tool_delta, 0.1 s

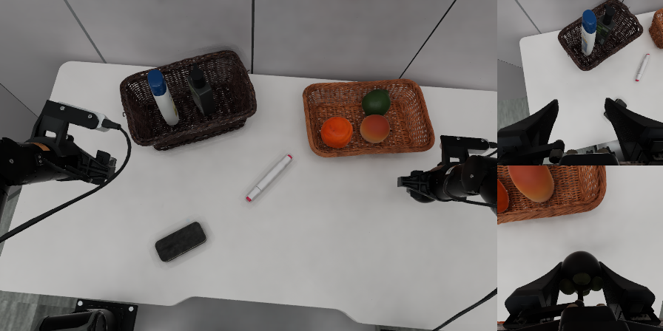R 380 763 236, 2 98 20, 100 -1 -8, 58. L -287 619 248, 11 90 41, 96 0 -27, 81. Camera 855, 0 94 35, 100 0 0

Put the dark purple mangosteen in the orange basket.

R524483481499502505459 L500500500500500500501
